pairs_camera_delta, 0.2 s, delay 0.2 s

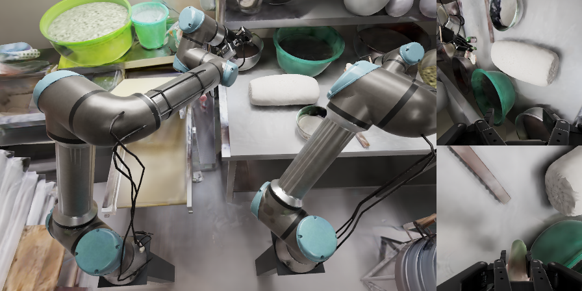R 647 -327 1133, -9 -3 100, -87 -49 -9, 31. L 104 -387 967, 62 -1 78, -69 45 56, 75. Camera 943, -1 -52 -85

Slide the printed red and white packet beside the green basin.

R: position x=+46 y=+10 z=+99 rotation rx=-5.7 ry=+4.2 rz=+7.6 grip=-30 | L: position x=-130 y=+13 z=+36 rotation rx=-5.3 ry=-29.4 rz=-8.6 grip=-36
